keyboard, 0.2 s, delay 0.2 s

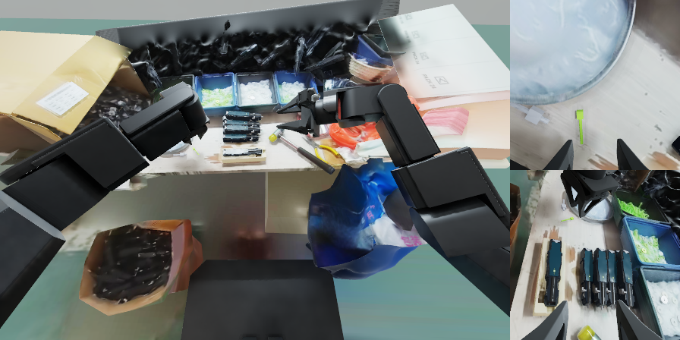R 67 372 366, -87 43 22, 2 -43 90, 36. L -190 475 385, -8 99 12, 78 -2 63, 31. Base. Camera 528, 0 87 50, 100 0 0

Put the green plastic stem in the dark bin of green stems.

L> a4 f9 s3 q1
